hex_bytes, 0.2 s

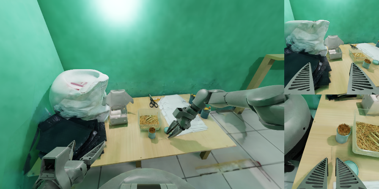R 181 640 498, -53 84 -11, -21 0 98, 24. L -228 447 301, 2 37 93, 100 0 -2, 119. Base. Camera 678, 0 54 84, 100 0 0

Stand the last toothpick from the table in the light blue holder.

8047FD804800800800CD4800800800800800800025800800800
